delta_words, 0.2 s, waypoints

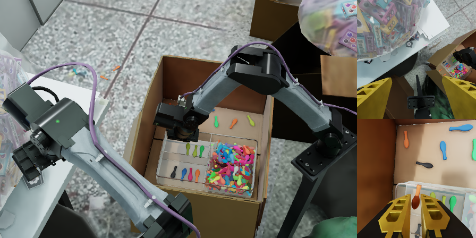R 0 1202 839, -16 89 43, 98 21 -6, 14. L -261 791 504, -28 89 37, 78 -2 63, 93. Camera 1094, 0 80 60, 100 0 0

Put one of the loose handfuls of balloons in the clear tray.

R down 30 near 10 tipnear 4 tipleft 1 close 14 L right 0
